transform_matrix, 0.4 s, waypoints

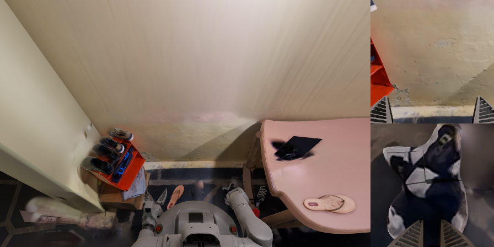R 427 -342 45, 31 0 -95, 0 -100 0, 20. L 338 255 548, 93 -1 -36, 0 -100 1, 118. Camera -60 32 1655, 66 3 -75, 2 -100 -3
right matrix: 0.950 0.004 0.311 0.427 0.005 -1.000 0.000 -0.342 0.311 0.001 -0.950 0.045; gripper: 0.020
left matrix: 0.358 -0.003 0.934 0.338 0.013 -1.000 -0.008 0.255 0.934 0.015 -0.358 0.548; gripper: 0.118

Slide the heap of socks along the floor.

right matrix: 0.966 -0.078 0.247 0.380 -0.075 -0.997 -0.019 -0.351 0.248 0.000 -0.969 0.045
